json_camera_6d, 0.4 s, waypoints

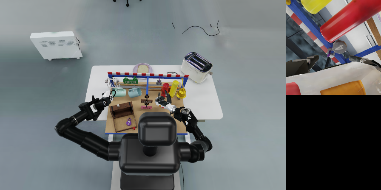R 150 -22 1221, -2 -94 34, -60 28 75, 59, tips -46 107 189, -50 190 198, -51 123 149, -71 125 142, -93 128 136. L -304 64 1226, -50 54 68, 38 -57 73, 35, tips -1 133 171, 4 192 184, 17 140 131, 32 150 122, 53 158 115. Camera 1299, 0 -51 -86
{"right": {"position": [0.150, -0.022, 1.221], "rotation": [0.797, 0.185, 0.575, -0.604, 0.282, 0.746], "gripper": 0.059, "thumb": [-0.046, 0.107, 0.189], "index": [-0.050, 0.190, 0.198], "middle": [-0.051, 0.123, 0.149], "ring": [-0.071, 0.125, 0.142], "little": [-0.093, 0.128, 0.136]}, "left": {"position": [-0.304, 0.064, 1.226], "rotation": [-0.780, -0.621, -0.076, 0.381, -0.567, 0.730], "gripper": 0.035, "thumb": [-0.001, 0.133, 0.171], "index": [0.004, 0.192, 0.184], "middle": [0.017, 0.140, 0.131], "ring": [0.032, 0.150, 0.122], "little": [0.053, 0.158, 0.115]}}

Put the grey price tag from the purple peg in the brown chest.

{"right": {"position": [0.122, -0.056, 1.234], "rotation": [0.686, 0.343, 0.641, -0.727, 0.287, 0.624], "gripper": 0.065, "thumb": [-0.045, 0.108, 0.189], "index": [-0.050, 0.189, 0.198], "middle": [-0.051, 0.123, 0.149], "ring": [-0.071, 0.125, 0.142], "little": [-0.093, 0.128, 0.136]}, "left": {"position": [-0.304, 0.064, 1.226], "rotation": [-0.780, -0.620, -0.076, 0.380, -0.568, 0.731], "gripper": 0.039, "thumb": [-0.001, 0.134, 0.171], "index": [0.004, 0.191, 0.184], "middle": [0.017, 0.140, 0.131], "ring": [0.032, 0.150, 0.122], "little": [0.053, 0.158, 0.115]}}
